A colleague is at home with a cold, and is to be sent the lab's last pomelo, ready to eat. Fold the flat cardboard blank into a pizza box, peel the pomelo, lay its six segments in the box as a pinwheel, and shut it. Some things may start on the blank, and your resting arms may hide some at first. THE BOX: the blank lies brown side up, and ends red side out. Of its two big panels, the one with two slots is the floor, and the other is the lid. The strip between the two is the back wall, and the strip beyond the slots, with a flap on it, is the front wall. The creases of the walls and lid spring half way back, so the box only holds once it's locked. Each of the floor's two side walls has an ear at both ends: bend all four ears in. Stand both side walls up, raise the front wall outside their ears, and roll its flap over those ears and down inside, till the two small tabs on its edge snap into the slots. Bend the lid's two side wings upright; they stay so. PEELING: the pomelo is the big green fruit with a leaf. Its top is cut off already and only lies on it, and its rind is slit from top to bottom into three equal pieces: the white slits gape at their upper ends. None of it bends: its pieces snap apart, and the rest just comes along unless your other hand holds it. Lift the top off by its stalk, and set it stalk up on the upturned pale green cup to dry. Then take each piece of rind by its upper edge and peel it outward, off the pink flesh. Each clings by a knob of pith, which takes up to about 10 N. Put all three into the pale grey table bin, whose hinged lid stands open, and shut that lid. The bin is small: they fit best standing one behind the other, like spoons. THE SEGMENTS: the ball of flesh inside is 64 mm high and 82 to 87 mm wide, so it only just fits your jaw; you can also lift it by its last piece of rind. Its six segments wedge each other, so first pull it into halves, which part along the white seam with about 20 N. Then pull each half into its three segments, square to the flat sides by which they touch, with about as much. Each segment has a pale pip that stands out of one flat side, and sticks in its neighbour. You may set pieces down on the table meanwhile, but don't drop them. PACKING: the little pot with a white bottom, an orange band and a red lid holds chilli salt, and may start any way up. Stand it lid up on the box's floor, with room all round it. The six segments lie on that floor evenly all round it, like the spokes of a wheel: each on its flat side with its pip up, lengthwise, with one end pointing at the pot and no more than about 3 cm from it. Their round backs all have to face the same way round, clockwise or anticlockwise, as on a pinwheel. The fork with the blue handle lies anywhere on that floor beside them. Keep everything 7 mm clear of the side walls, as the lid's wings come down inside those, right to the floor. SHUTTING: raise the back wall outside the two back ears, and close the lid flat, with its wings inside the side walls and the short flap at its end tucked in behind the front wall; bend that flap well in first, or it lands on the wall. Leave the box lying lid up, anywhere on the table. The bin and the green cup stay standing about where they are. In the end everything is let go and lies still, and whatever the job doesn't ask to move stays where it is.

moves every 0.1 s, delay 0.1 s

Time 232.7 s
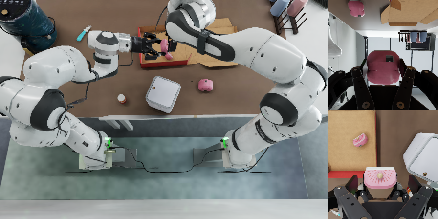C574 R504720386484599497508499400088e594647297 L502729388595530506494500600064e401646292

R497518509502500498500
R496516509502500498500
R497511508502500498500
R497508508502499498500
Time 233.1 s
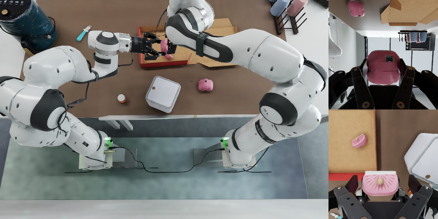C574 R504725386484599498508499400088e594648298 L502729388595530506494500600064e401646292

R497506508502499498500
R497505508502499498500
R497505508502499498500
R498504508502499497500
R498504508502500497460
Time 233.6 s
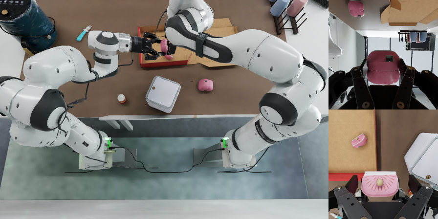C574 R503725386484599498508499400088e594648298 L502729388595530506494500600064e401646292

R498504509502500497460
R498504509502500497460
R498505507501499497460
R498505505500499497460 L499499502
